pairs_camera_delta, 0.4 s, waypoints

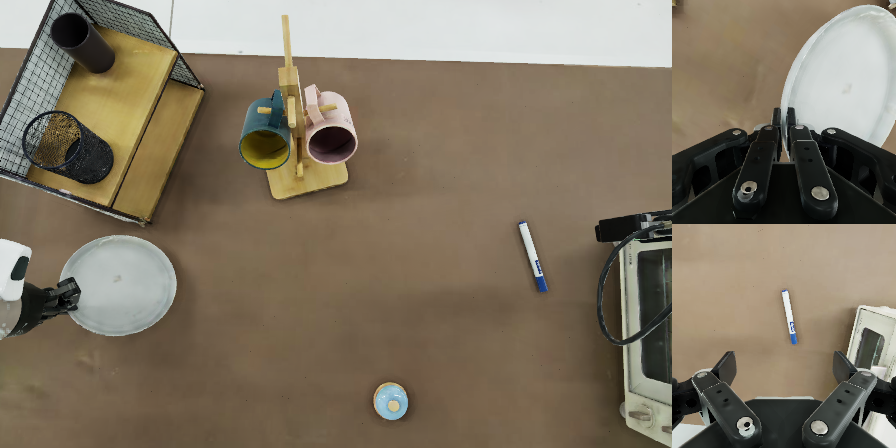R 388 10 569, -4 11 99, 100 -6 5, 88. L -440 135 708, -3 17 99, 86 -51 11, 7. Camera 864, 1 -13 -99

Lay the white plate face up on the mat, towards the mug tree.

L: position x=+104 y=-32 z=+73 rotation rx=+9.9 ry=+28.5 rz=+12.9 grip=-6
